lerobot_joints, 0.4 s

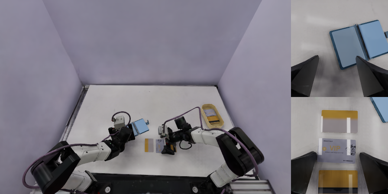R joints 26 93 37 -3 -47 -50, 234 -74 25, 0 81 -58, 100 0 0, 91. L joints -41 81 26 15 -36 -36, 296 159 46, 85 4 -53, 13 -98 13, 83. Camera -121 20 857, 66 1 -75, 0 -100 -1
{"right_j1.pos": 25.9, "right_j2.pos": 92.5, "right_j3.pos": 37.3, "right_j4.pos": -3.5, "right_j5.pos": -46.8, "right_j6.pos": -49.8, "right_grip.pos": 99, "left_j1.pos": -40.8, "left_j2.pos": 81.1, "left_j3.pos": 25.8, "left_j4.pos": 14.8, "left_j5.pos": -36.2, "left_j6.pos": -36.1, "left_grip.pos": 90}

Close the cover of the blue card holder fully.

{"right_j1.pos": 24.2, "right_j2.pos": 93.4, "right_j3.pos": 52.7, "right_j4.pos": -18.3, "right_j5.pos": -50.1, "right_j6.pos": -56.8, "right_grip.pos": 92, "left_j1.pos": -46.2, "left_j2.pos": 87.1, "left_j3.pos": 33.8, "left_j4.pos": 5.9, "left_j5.pos": -46.6, "left_j6.pos": -48.1, "left_grip.pos": 82}
